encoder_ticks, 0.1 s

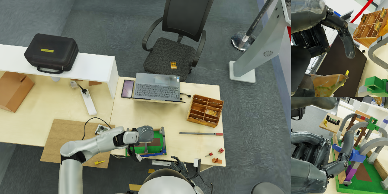R joints 9 -17 33 -103 -57 -7 -7, 270 -115 167, 45 76 47, 76 -4 -65, 35, tips 26 107 127, 18 148 136, 2 107 74, -19 110 78, -39 109 74. L joints -72 22 -77 -98 -69 -28 -26, 385 44 216, 49 5 -87, -16 99 -4, 29, tips 55 -112 115, 58 -148 129, 28 -105 68, 7 -114 72, -12 -119 68. Camera 74 43 1320, 46 1 -89, 5 -100 1
2149,1849,2427,877,1405,1965,1970,35,26,107,127,18,148,136,2,107,74,-19,110,78,-39,109,74,1228,2296,1177,932,1266,1726,1756,29,55,-112,115,58,-148,129,28,-105,68,7,-114,72,-12,-119,68

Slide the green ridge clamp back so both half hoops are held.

2149,1849,2427,877,1405,1965,1970,40,26,107,127,18,148,136,2,107,74,-19,110,78,-39,109,74,1228,2300,1166,899,1265,1707,1755,34,55,-112,115,58,-148,129,28,-105,68,7,-114,72,-12,-119,68
